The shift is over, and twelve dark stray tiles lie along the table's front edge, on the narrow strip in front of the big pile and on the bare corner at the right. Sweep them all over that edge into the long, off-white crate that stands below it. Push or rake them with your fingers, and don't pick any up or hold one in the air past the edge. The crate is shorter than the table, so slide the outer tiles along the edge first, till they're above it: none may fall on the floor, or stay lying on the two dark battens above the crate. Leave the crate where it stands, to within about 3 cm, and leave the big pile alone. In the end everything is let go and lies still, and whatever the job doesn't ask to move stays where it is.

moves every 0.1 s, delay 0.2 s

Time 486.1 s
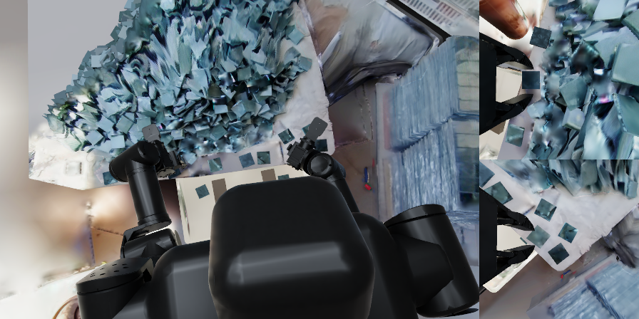C576 R560789333516596524584499446036e580698246 L442791319499600503590500544061e455695250

hold
hold
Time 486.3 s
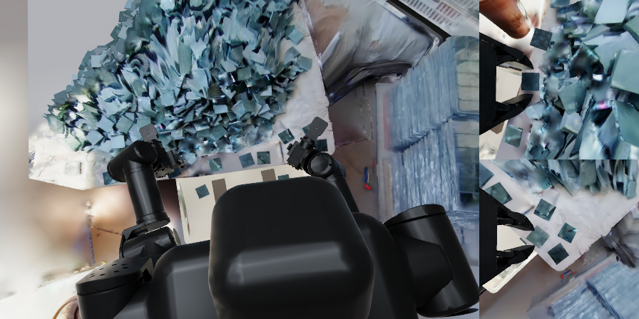C576 R561789333516596524584500446036e580698247 L441791319499600503589500545061e455695251

hold
hold
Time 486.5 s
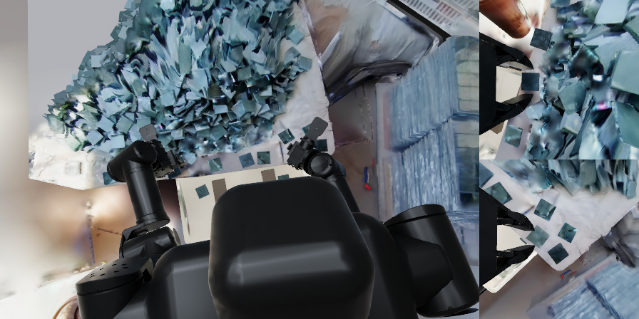C576 R561789333516596524584499446036e580698247 L441791319499600503589500545061e455695251

hold
hold
